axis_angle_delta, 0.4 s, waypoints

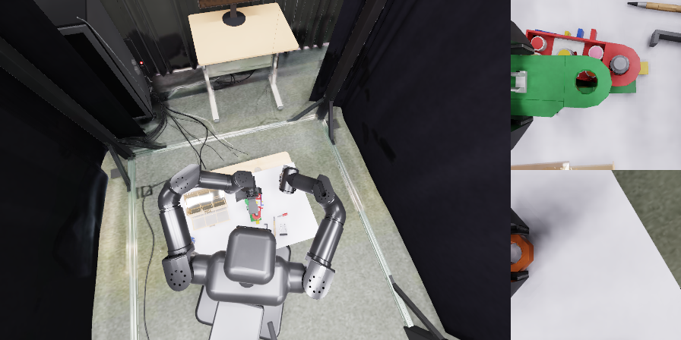R 481 -182 35, 0 0 -100, -99 16 0, 35. L 375 32 142, 0 1 -100, -23 97 1, 62. Camera 66 -6 1294, 38 2 -92, 8 -100 2

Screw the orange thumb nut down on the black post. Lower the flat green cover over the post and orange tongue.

right position: 0.0 0.0 0.0; rotation: 0.56 -0.16 -0.81 0.1; gripper: 0.0
left position: 0.1 -0.7 0.0; rotation: -0.11 0.24 0.96 1.7; gripper: 2.1
